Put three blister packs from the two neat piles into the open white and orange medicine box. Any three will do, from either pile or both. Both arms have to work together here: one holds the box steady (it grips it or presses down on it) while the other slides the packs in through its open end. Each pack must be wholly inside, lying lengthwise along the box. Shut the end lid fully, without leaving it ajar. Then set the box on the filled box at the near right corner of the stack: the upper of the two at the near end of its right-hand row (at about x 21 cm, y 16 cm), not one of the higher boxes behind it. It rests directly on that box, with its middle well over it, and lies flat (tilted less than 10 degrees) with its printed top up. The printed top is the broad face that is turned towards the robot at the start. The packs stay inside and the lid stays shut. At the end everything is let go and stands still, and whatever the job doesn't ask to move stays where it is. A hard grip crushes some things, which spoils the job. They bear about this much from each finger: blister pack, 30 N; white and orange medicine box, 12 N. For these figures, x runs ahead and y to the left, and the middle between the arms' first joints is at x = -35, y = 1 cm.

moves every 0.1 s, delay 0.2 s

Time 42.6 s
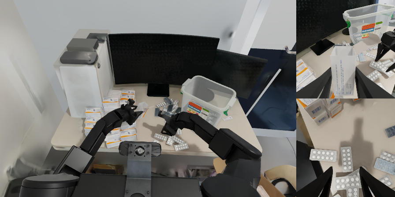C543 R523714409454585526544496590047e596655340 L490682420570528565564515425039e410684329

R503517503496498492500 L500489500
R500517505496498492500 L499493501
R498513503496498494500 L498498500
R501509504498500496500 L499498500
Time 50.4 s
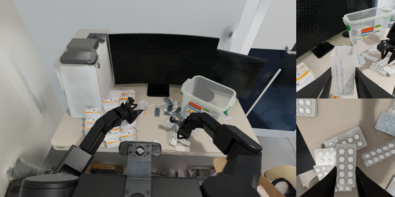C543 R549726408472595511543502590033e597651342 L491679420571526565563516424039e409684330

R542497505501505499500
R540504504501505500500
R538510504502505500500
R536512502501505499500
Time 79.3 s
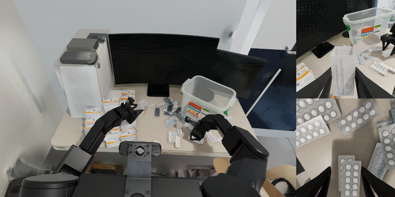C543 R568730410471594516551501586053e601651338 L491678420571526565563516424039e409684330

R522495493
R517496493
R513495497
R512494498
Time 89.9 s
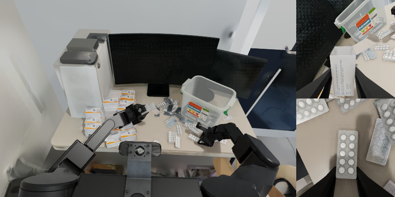C543 R578735405458587526552500585034e607653330 L500680420571525566540562433039e409679336

R501468503 L505508503510503512500
R504460505 L505509502508503511500
R503463507503500501500 L503507502506503508500
R493466503501502503500 L504507502506502507500
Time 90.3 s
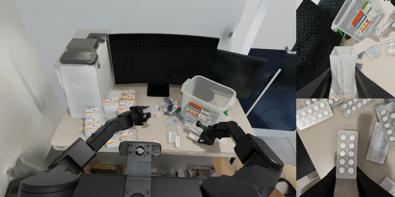C543 R577730404458588524552502585034e609652329 L503682419571524566527577442039e409676339

R483463500499504504500 L504508503508502509500
R481465498500502503500 L506509501507503508500
R478474491498502504500 L506508502507503507500
R475478488496503505500 L505509503507503508500
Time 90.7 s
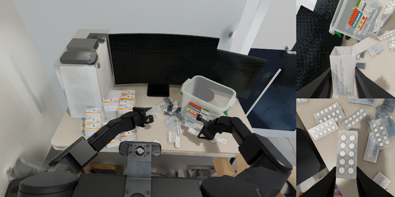C543 R574717403457587523555505583034e613649325 L506684419572525565515586451039e410675341

R473478488497503505500 L505510503506503509500
R471477490497503505500 L505510502507502508500
R470477488497503505500 L506510502508502508500
R470478489497503505500e500509494 L508513500506503508500
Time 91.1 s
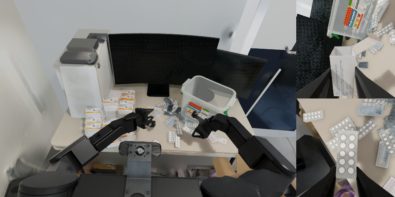C543 R565710400453586520559513579034e615649322 L508687419572525565505591459039e410673343

R468478489496502506500e497510496 L509511501506504508500
R465478493497503507500 L509509502508503508500
R464480495498502506500 L507509503507503507500
R469485496499500505500 L506508501503502505500
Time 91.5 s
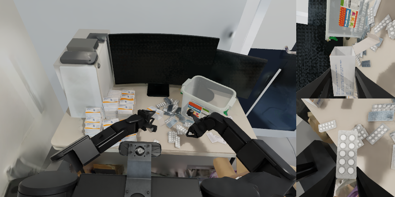C543 R554703395450585517564524573034e615652320 L510691419571525566492596472039e412672345

R475491503500499503500 L504506502503501505500
R480494510 L505504502504501504500
R480493513 L505505502504501504500
R485493514 L504506502503501504500
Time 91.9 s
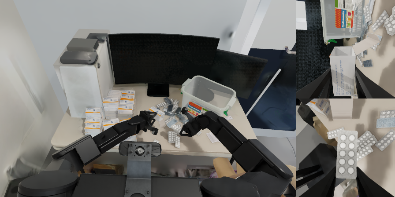C543 R545699394447583515564528571034e613653321 L512693419572525565485597479039e413671346

R492493516 L502503503
R495495515 L501501503
R493497513 L502500502
R492496513 L502500502
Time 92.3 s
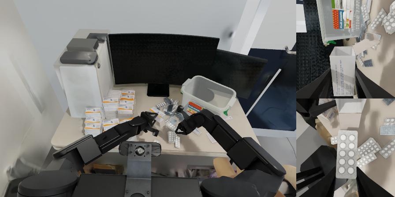C543 R540698396445582515563529572034e610655325 L513694419572525565482597482039e414671347

R494497512 L502500502
R495496512 L502500502
R496497512
R496497510
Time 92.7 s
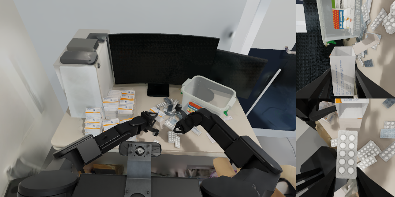C543 R538698398445582515563529572034e609656326 L513694419572525565482597482039e414671347

R497497509
R498497508
R498497508
R498496508
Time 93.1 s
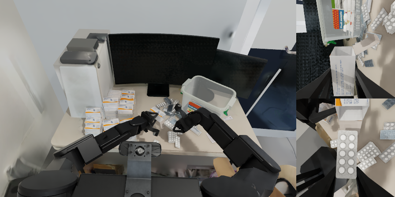C543 R537698399445582515563529572034e608656327 L514694419571525565482597483039e414671347

R498496508
R499497506
R500499503
hold
hold
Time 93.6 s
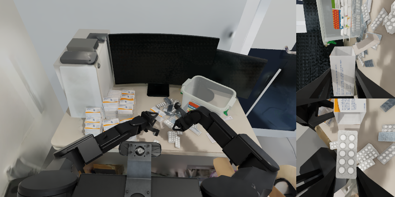C543 R537698401445582516564528572034e607655328 L514694419571525565481597483039e414671347

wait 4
R499499503501499500500
R498498505503497501500
R498498506503497501500
R498500505
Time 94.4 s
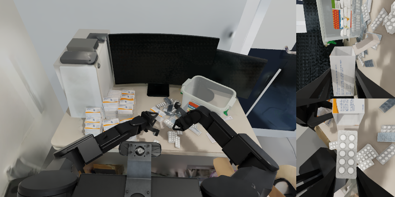C543 R537697402445582516563527573034e607655329 L514694419571525565481597483039e414671347

R497501505
R496501504500501499500
R497501501
R499500499
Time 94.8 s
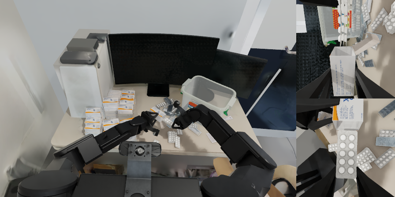C543 R536697404445582517562526574034e606655330 L514694419571525565481597483039e414671347

R499500498
R499500498
R499500498
R499499498
hold
R498499499
R496498498500499501500
R496498498
R496498499
R496498499
R496498499
R496498499
R496498499
R497498499
R498498499
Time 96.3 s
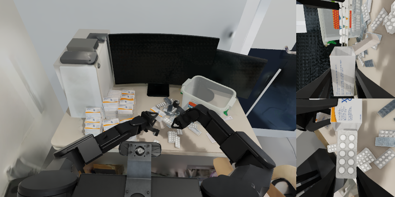C543 R535697404446582517563526574034e605655331 L514694419571525565481597483039e414671347

R498499499
hold
hold
hold
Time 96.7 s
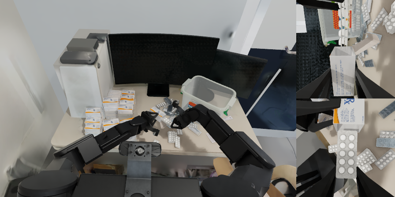C543 R535697404445582517562526574034e605655331 L514694419571525565481597483039e414671347

hold
R500501501
R500501502
R499501504
R498501506
R499501506
R498501507
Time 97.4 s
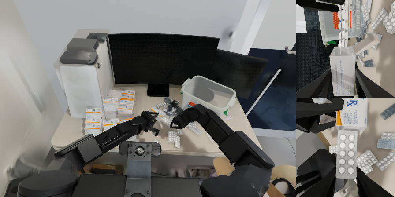C543 R534697404445581517561526574034e605656331 L514694419571525565481597483039e414671347

R497501508
R495500509 L501499498
R495500508 L502500498
R497499506 L501500498
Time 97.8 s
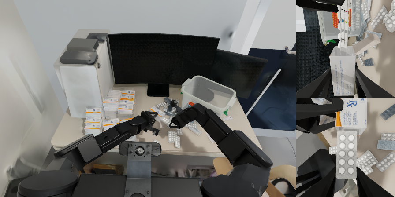C543 R533697405445582516561527574034e603656333 L513695420571526566481597482039e414671347

R499499505 L503500497
R499499505 L503500497
R499499505 L503499497
R499499505 L503500497
R499499504 L503500497
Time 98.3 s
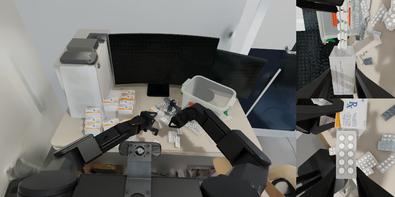C543 R532697405445582516561527574034e603656333 L512695420570526566481597482039e414671347

R499499503 L503499497
R499499502 L503499498
R499498502 L503499498
R499498502 L503500497
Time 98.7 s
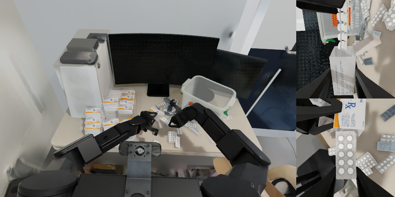C543 R532697406445582516562526574034e602656334 L512695420570526566481597482039e414671347

R499498501 L503500497
L503499498
L503499498
L503499498
L502499498
R502499498 L503499498
R505499496 L503499498
R507499494 L502499498
R510500491 L502499498
R511501493500496502500 L502499498
R510503495500492503500
R515507501499493502500 L499502501
R517507504499493502500 L497501504
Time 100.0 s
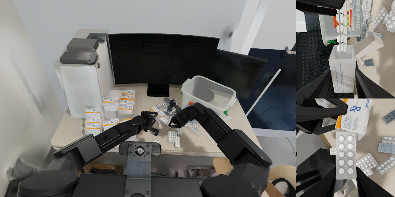C543 R532696405443581516558526577034e603655333 L513694420571525566481597483039e414670347

R513507504498497501500 L494502505
R511509501497502499500 L492502505
R508509496497501498500 L492502505
R509509495497501498500 L492502505
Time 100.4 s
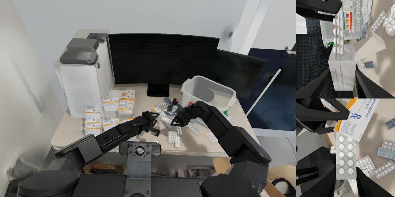C543 R534695407438577511548527584033e603653335 L515694418572525565482597483039e415671347

R509509495 L494502504
R509508495 L496502503
R508508496 L496502502
R507506497 L497501501
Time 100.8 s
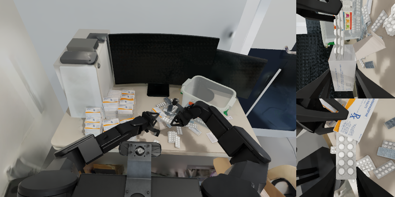C543 R534695407438578511548527583033e602653335 L515694418572525565482597483039e415671347

R506505498 L497501501
R505505498 L498501501
R505504498
R505503499
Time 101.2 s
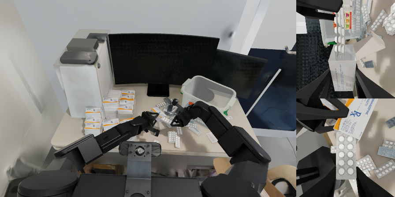C543 R534696406438578510548528583033e602653335 L514694419572525565481597483039e415671347

R503502500
hold
hold
hold
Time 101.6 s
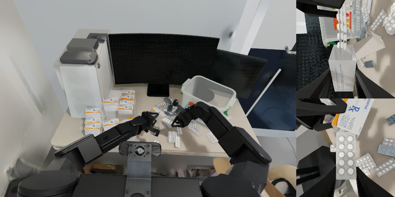C543 R535696406439578510549528582033e603653335 L514694419572525565481597483039e415671347

R501500498500504499500
R501501497499508498500
R498498493500507498500
R493493493501505498500
R489489494501505499500
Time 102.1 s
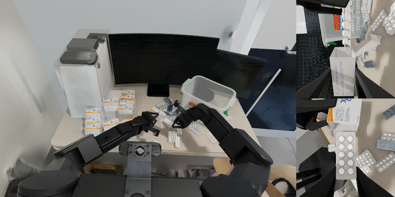C543 R537699406442580513557530576033e604654333 L514694419572525565481597483039e415671347

R489488496502505500500
R491490497502502500500
R494491498
R495491500503499501500
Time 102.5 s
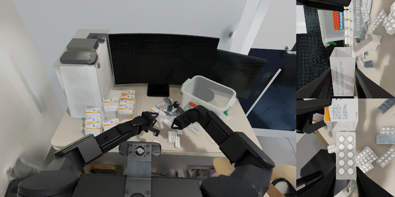C543 R535699404445582516565530570033e605656331 L514694419572525565481597483039e415671347

R495491500503499501500
R496492500502498501500
R497492500
R498494501
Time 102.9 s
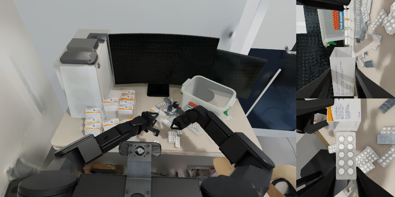C543 R535699404446582517566529569033e605656331 L514694419572525565481597483039e415671347

R497495501
R498496501
R499497501
R499498501
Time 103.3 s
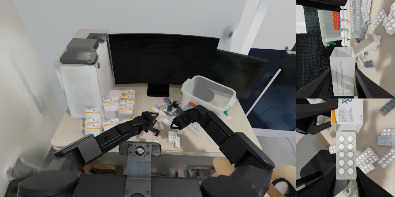C543 R534697404445582517565529570033e605656331 L514694419572525565481597483039e415671347

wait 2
R501499497
R503499495501500501500
R508498495502501500500
R511500494502503499500
R510502494502503499500
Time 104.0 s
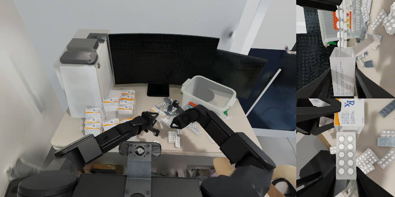C543 R534696403444581518564528571033e605656330 L514694419572525565481597483039e415671347

R505502494
R501503498
R497504501
R496504503
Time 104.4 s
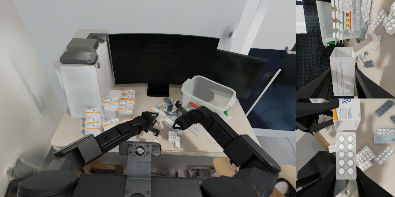C543 R537695402445581522566526570033e608655327 L514694419572525565481597483039e415671347

R494504504
R495503503
R494504502
R495504502
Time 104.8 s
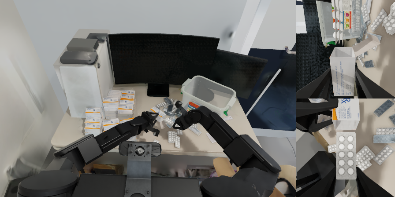C543 R537695402446581522567525570033e608655327 L514694419572525565481597483039e415671347

R495504502
R496504502
R496504502
R497503502
R499502502
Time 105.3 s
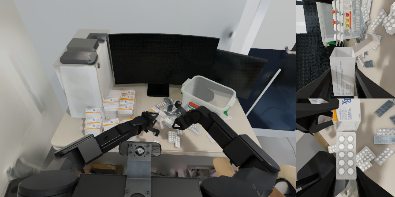C543 R536695402446581522567526570033e608656328 L514694419572525565481597483039e415671347

hold
hold
hold
hold
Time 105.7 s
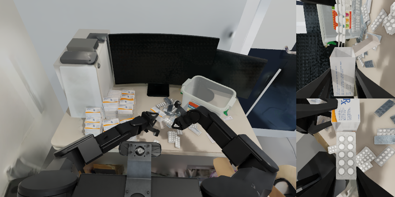C543 R536696403446581522567526570033e607656328 L514695419572525565481597483039e415671347

R498500501
R497500503
R496500503
R496500504
R497500503
R497500504
R497500503
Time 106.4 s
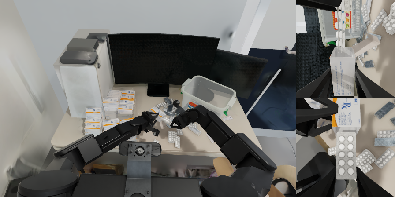C543 R534696404445581522567526570033e606656330 L514694419572525565481597483039e415671347

R496500503
R498501501
hold
hold
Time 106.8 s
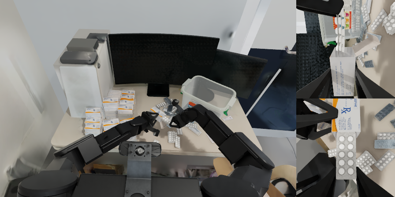C543 R533696406445581522567526570033e605656331 L514695419572525565481597483039e415671347

hold
R496501504
R492501507
R486501510
R486501510
